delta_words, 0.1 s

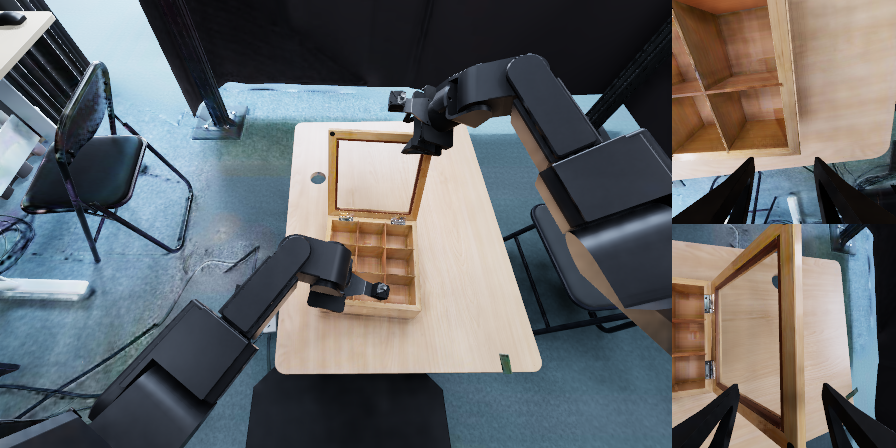R 142 436 459, -41 83 37, 9 -37 93, 65. L -16 612 189, -2 100 7, -22 6 -97, 45. Base. Camera 735, -1 87 50, 100 1 0

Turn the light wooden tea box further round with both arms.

R left 1 up 2 near 1 tipaway 0 open 2 L right 3 down 1 away 1 ccw 2 open 1 B500500500
